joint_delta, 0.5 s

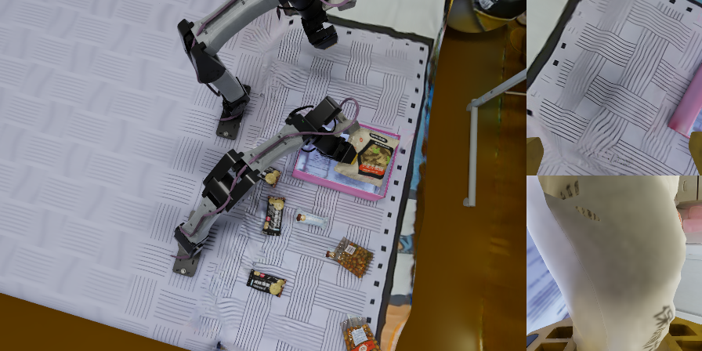R joints 57 128 101 -31 54 -29, 396 133 126, 85 -18 -50, 45 -26 86, 32. L joints 44 76 99 -82 7 11, 218 407 321, 44 26 -86, 51 -86 0, 94. Camera 215 -168 1097, -5 19 -98, 96 27 0

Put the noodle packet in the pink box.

R489556537457442398495
